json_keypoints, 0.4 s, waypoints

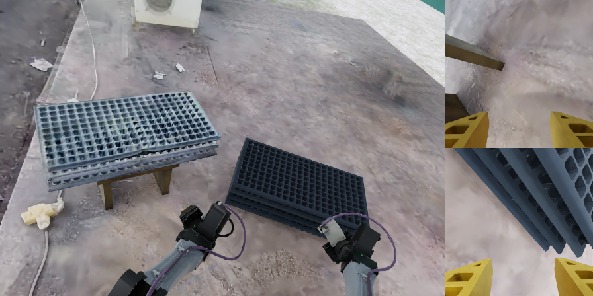R 238 -442 159, 62 -38 -69, 22 -75 62, 43. L 358 33 162, 79 -6 -61, -52 -59 -62, 43. Camera -130 225 978, 67 -29 -68, -19 -96 22
{"right": {"points": [163.9, -396.7, 241.0, 231.4, -418.4, 139.2, 245.5, -465.8, 178.0]}, "left": {"points": [262.7, 39.8, 235.1, 341.3, 14.4, 142.5, 373.9, 51.6, 181.3]}}

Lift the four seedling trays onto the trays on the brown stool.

{"right": {"points": [148.0, -452.3, 166.6, 236.9, -495.3, 94.1, 248.6, -515.7, 137.3]}, "left": {"points": [301.9, -50.0, 159.6, 397.4, -81.8, 89.7, 419.5, -71.6, 132.7]}}
